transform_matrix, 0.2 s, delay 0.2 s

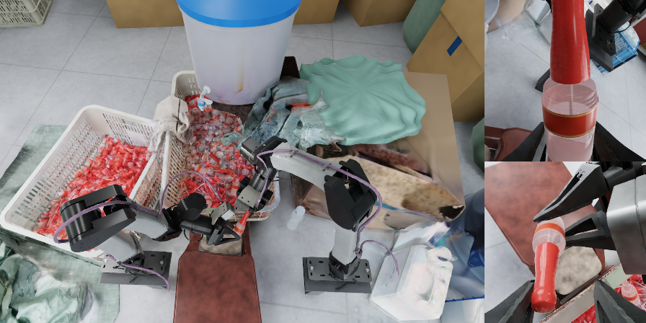R 153 -18 483, -52 39 -76, 48 87 12, 42. L 89 9 429, -12 -90 -42, -78 -18 60, 29. Camera -164 -1 1324, 50 0 -86, 3 -100 2
right matrix: -0.707 0.476 -0.523 0.153 0.297 0.871 0.391 -0.018 0.642 0.121 -0.757 0.483; gripper: 0.042
left matrix: 0.610 -0.784 -0.115 0.089 -0.396 -0.175 -0.901 0.009 0.686 0.596 -0.417 0.429; gripper: 0.029

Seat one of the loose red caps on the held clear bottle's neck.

right matrix: -0.614 0.505 -0.607 0.142 0.331 0.863 0.382 -0.027 0.717 0.033 -0.696 0.494
left gripper: 0.000
